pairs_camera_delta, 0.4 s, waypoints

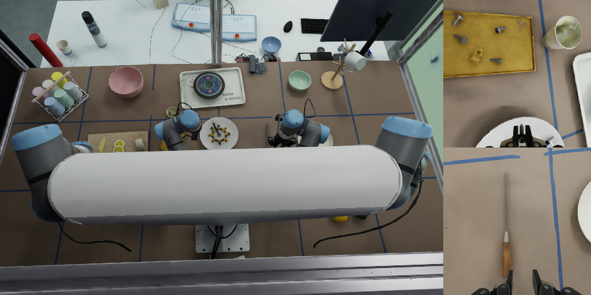R 290 -5 1403, -1 37 93, 100 5 -1, 30. L -131 -93 1459, 1 9 100, 11 -99 9, 12. Camera 1438, 1 -37 -93

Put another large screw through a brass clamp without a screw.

R: position x=+0 y=+0 z=+0 grip=-1 | L: position x=+68 y=+39 z=+26 rotation rx=-14.2 ry=+17.4 rz=-17.5 grip=-12
